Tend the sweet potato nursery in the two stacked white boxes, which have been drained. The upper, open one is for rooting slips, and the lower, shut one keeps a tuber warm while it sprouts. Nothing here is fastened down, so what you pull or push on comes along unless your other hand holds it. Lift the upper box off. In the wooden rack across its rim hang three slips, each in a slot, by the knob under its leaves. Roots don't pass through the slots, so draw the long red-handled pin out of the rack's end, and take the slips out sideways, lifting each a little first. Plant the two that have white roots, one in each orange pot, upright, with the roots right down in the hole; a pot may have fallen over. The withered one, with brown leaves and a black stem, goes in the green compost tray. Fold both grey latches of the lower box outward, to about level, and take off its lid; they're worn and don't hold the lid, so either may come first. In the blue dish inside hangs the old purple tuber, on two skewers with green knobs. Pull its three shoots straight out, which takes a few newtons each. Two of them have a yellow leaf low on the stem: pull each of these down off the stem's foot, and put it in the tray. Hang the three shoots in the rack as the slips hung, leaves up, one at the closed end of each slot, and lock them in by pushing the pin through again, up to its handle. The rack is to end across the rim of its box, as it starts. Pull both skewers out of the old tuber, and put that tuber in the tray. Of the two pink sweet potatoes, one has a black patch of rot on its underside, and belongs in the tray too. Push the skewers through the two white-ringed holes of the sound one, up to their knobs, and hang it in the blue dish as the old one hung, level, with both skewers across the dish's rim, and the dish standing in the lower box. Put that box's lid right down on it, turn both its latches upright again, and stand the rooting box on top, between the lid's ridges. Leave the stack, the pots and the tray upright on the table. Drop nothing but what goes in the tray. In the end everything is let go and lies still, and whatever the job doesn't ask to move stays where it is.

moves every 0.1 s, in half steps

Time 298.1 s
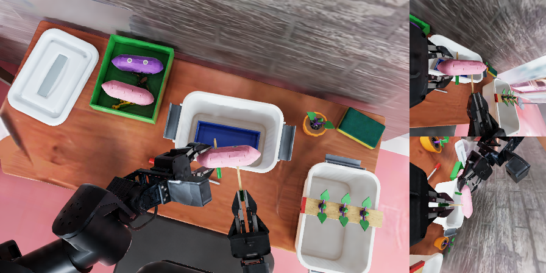C580 R522719257487508599599494513009e563674138 L505719276565565539513542410042e402681207

R498494511
R499494513
R499494513
R499494513
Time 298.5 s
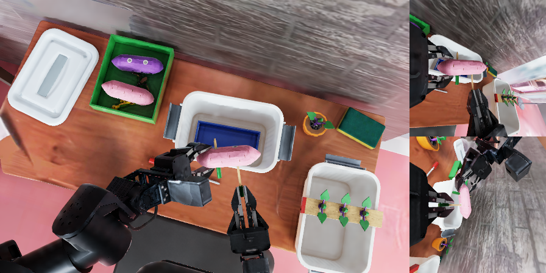C580 R522718259487508599599494513009e563675139 L505719276565565539513542410042e402681207

R499494513
R497492514
R497492514
R499492513
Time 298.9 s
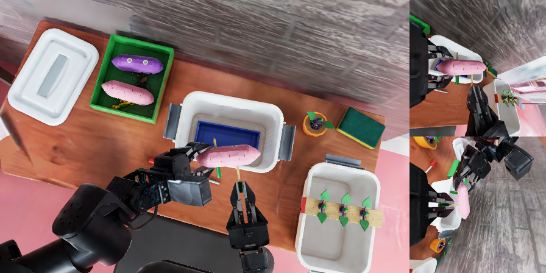C580 R521717262487508599599494513009e562676140 L505719277565565540513542410042e403681207

R499492513
R499492513
R499490515
R499488515504500500492 L502500495
